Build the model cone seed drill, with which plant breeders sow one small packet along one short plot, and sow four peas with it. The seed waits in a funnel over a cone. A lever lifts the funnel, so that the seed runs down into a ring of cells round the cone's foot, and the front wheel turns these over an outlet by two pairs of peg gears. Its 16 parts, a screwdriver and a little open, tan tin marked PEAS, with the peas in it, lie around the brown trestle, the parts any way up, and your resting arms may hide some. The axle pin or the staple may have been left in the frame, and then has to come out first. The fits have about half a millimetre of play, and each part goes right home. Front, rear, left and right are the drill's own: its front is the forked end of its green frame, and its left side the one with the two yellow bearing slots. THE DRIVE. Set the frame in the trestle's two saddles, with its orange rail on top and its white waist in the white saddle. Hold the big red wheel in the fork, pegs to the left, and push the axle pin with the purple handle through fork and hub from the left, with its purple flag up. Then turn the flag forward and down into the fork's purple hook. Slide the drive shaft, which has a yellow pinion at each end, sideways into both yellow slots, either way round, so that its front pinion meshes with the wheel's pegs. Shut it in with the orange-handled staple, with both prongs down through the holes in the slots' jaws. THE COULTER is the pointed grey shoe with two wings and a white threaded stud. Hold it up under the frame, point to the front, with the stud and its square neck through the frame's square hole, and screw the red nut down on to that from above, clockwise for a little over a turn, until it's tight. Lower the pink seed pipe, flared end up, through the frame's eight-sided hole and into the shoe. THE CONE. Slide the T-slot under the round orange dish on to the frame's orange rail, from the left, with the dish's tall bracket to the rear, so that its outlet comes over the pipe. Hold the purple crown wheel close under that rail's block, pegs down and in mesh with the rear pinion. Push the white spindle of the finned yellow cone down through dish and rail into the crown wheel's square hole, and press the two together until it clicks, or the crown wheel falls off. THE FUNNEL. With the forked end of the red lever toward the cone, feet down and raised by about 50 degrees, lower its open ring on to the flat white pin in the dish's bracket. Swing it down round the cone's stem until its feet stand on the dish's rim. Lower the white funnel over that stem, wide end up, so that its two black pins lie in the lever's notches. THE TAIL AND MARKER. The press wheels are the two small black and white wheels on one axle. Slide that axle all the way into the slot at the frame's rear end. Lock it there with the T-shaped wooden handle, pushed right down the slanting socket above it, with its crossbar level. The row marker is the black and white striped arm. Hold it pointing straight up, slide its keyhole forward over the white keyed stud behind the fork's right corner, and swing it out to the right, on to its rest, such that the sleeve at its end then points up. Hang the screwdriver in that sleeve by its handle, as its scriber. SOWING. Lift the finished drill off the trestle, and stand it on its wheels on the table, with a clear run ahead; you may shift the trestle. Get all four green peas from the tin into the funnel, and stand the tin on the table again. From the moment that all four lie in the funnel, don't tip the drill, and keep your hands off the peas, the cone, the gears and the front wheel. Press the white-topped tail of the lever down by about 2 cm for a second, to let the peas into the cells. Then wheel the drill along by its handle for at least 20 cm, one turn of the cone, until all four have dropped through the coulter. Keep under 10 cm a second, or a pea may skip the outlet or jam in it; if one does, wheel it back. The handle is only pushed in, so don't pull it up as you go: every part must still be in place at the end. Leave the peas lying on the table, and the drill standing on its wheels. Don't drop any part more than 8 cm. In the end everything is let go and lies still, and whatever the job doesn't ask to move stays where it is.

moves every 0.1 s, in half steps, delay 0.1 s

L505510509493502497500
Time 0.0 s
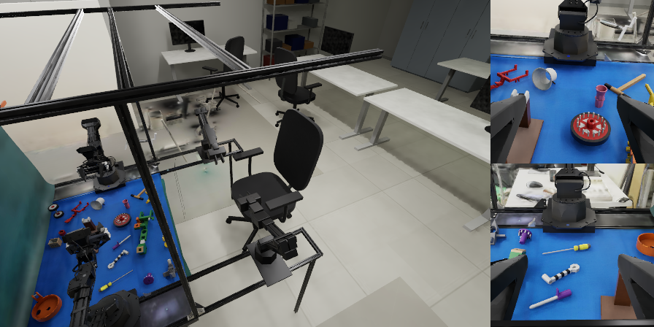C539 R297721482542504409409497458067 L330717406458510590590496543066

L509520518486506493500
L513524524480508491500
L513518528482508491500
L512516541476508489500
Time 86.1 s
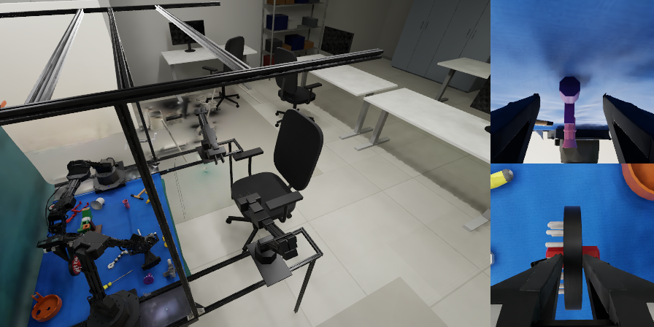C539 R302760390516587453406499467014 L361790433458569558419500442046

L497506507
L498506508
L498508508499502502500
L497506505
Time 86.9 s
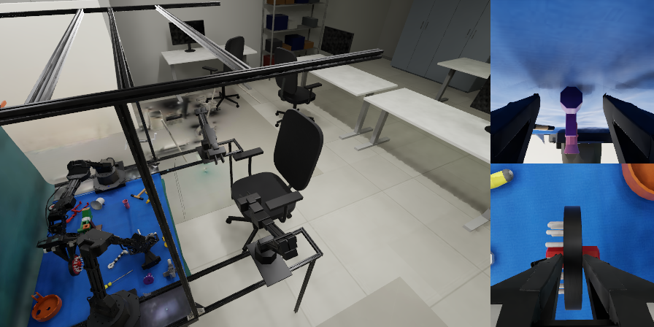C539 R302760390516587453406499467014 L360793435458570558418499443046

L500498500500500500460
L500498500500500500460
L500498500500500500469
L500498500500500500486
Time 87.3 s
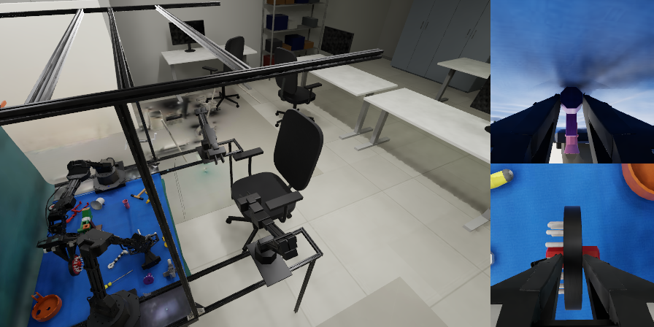C539 R302760390516587453406499467014 L360793435458570558418499443015

L500498500500500500486
L500498500500500500486
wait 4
R498498504496500500490 L498486499499502502490
R493498506494500499490 L496472498498502504490
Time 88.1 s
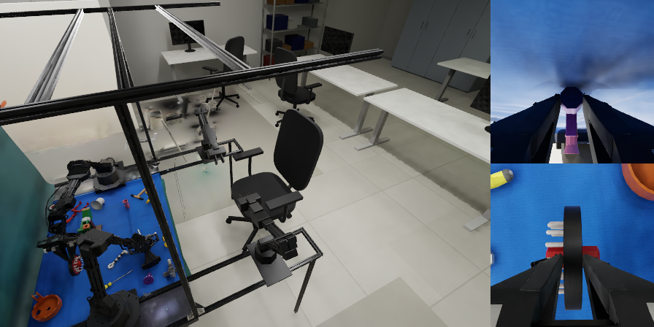C539 R302760390516586452406499467014 L360792435458570558418498443015

R490498517 L479450503505488503490
R488496530 L463436509514472502490
R488498525 L468450511513476501490
R488500530502500501490 L467454509513472500490
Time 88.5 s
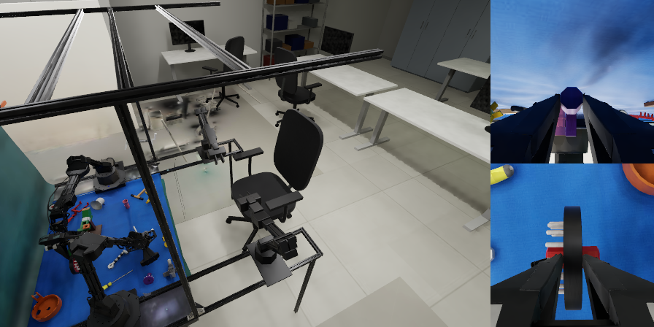C539 R301760393517585451406499467014 L356784436451566557424499435015

R487504536505500503490 L461452508515466501490
R487504527 L451450506515460501490
R491502514 L449454500515456501490
R493502506 L451462492512456499490
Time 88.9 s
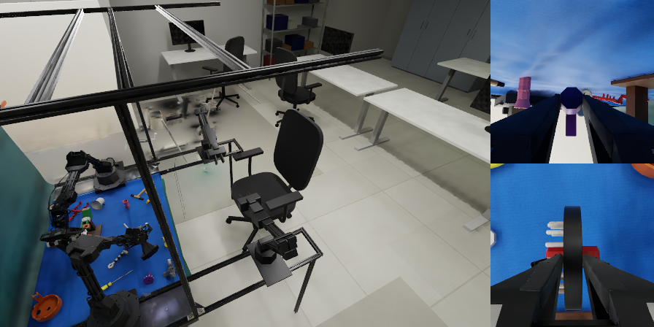C539 R300760397516586452406499467014 L348776437439562549440505420015

R494502504 L455466488510456498490
R494502504 L458472482507456499490
R495502502 L459476479505454498490
R495502502 L464482472503454499490
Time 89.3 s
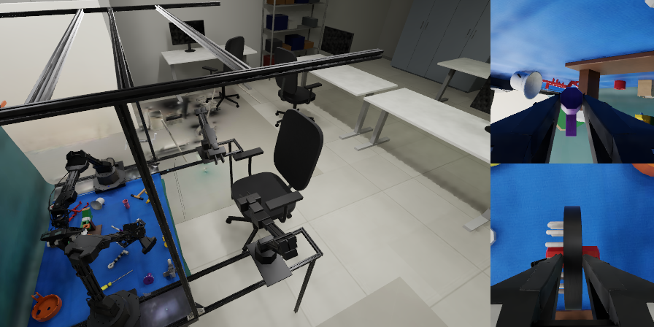C539 R300760397516586452406499467014 L340772433428561533464508407015

R496502500 L466488469501454498490
R496500500 L474494466499456497490
L478498463495454497490
L484500459493454497490
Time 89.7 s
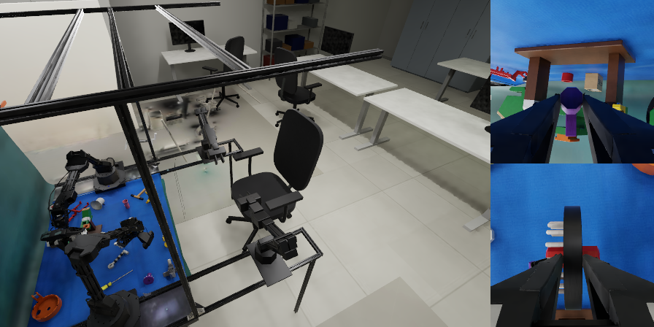C539 R300760398516587453406499467014 L335770428423563515487508401015

L487500461493458497490
L490502473495472497490
L497502479497476496490
L500502480496478498490
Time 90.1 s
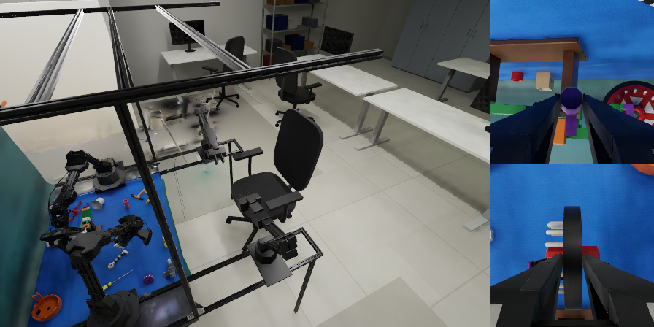C539 R300760398516587452406499467014 L333770422424565496509504400015

L500500482496478498490
L501500485496480498490
L499500488496486498490
L504502491497484496490
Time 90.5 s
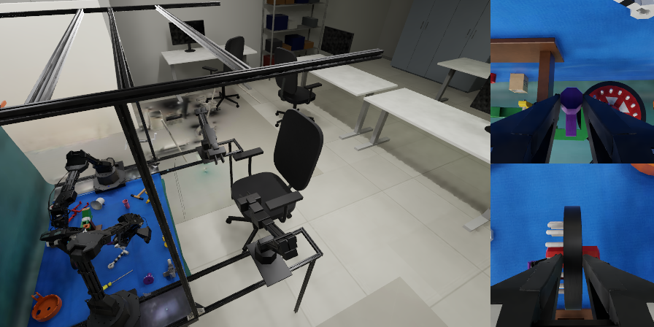C539 R300760398516587452406499467014 L333769418427566485522501402015

L509502491499482493490
L511502492499482493490
L504502495499488497490
hold
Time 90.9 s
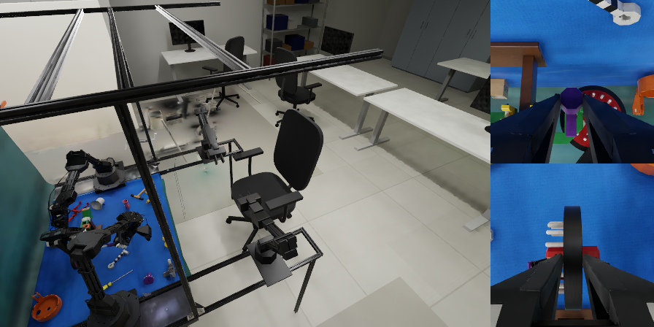C539 R300760398516587452406499467014 L335769417431569478530499404015

hold
hold
hold
hold
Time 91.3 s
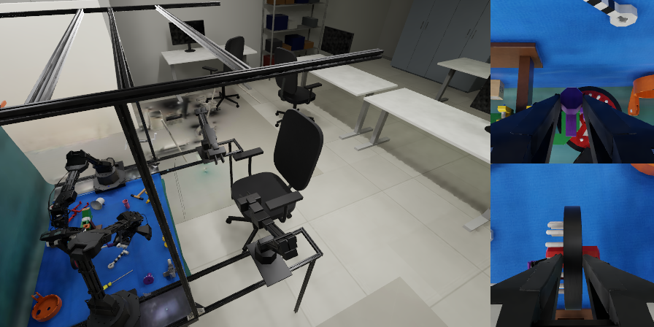C539 R300760398516587452406499467014 L335769417432569477531499405015

hold
hold
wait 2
R501500503 L489500499
R501500503 L478502496503498499490
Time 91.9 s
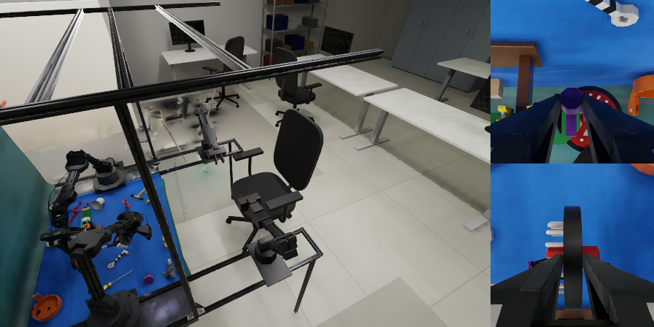C539 R300760398516587452406499467014 L335770417431569477532499405015

R501502507 L475502493
R500504509 L476500489500500500490
R501502507 L488500488
R500504504 L495498491
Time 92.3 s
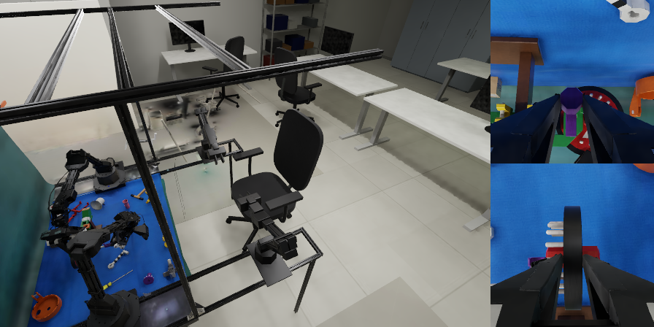C539 R299760399516587452406499467014 L330770417431569476533501406015

R501504503 L499496493
R500504504 L500496491
R499502506 L499496493
R498502508 L499498493
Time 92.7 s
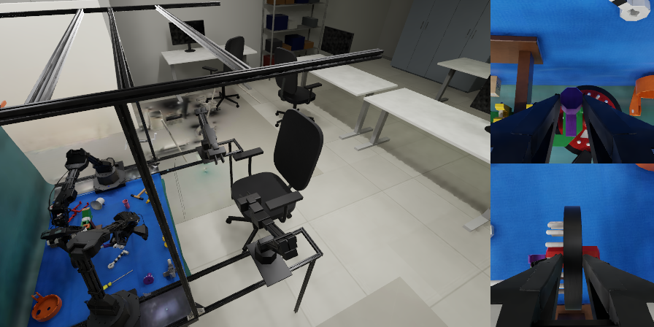C539 R299760399515587452406499467014 L330770416431569476533501406015

R498504510 L500498496
R496502509 L500500496
R494504513
R495504515
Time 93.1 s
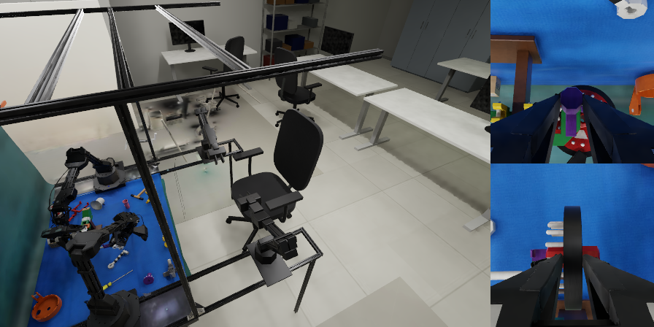C539 R299760401516587452406499467014 L330770416431569477533500405015

R494504513
R494506513
R494506513
R497506512
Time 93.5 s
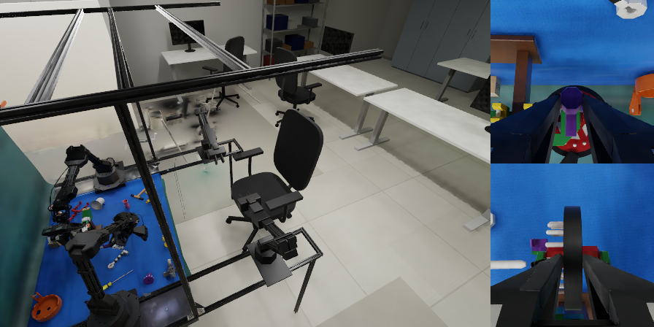C539 R298759403516586452406499467014 L330770416431569477532500405015

R497506505
R499506502
R499506502
R499506502
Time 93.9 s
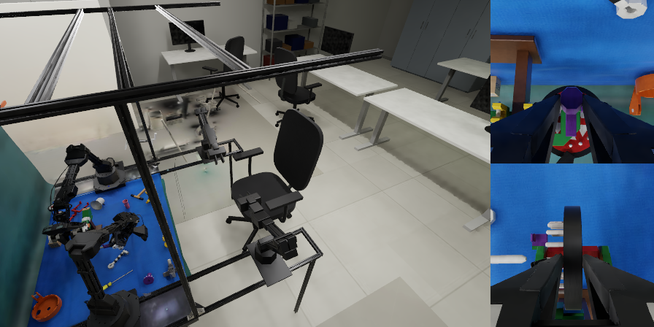C539 R298759404516586452406499467014 L330770416431569477532500405015

R499508502
R500506500
R498504499
R498504499
hold
R500504500
R500504500
R500504500
R500504500
R500504500
R500504500
hold
R500504500 L494500499
R500506500 L491502500
R500506500 L488502497500502500490
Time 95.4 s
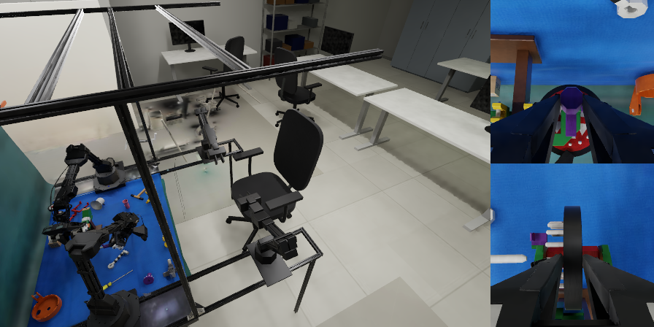C539 R298760404516586452406499467014 L329770416431569477533500405015

R499506502 L487500494
R499506502 L489500495
R499506502 L491500496
L491500496
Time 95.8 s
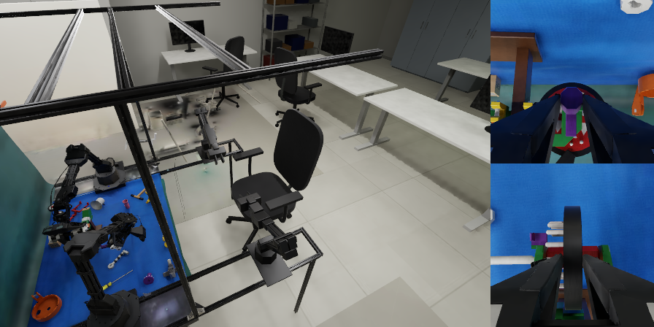C539 R298760404516586452406499467014 L327770415431569477532501405015

L489502495
L487502494
L486502493
L483500494
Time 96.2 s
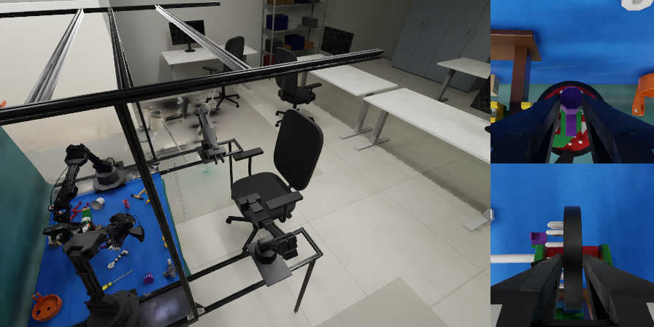C539 R298760404516586452406499467014 L326770414431569477532501405015

L480500495
L482500496
L488500497
L495500497
